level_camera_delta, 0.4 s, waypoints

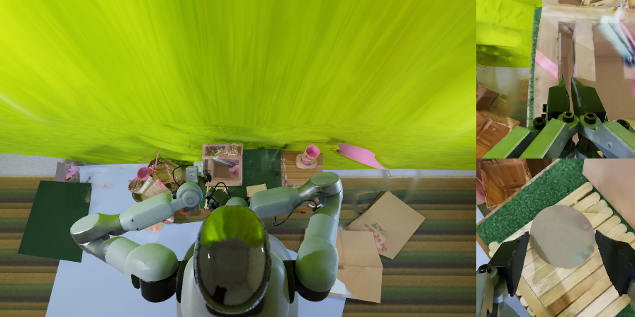R -142 1230 278, -43 82 36, 64 0 77, 58. L -167 1145 389, 7 80 60, 100 -8 -2, 5. Camera 1243, -1 93 37, 100 1 0

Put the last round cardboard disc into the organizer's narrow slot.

R502499499500500499492 L502454503500501497515
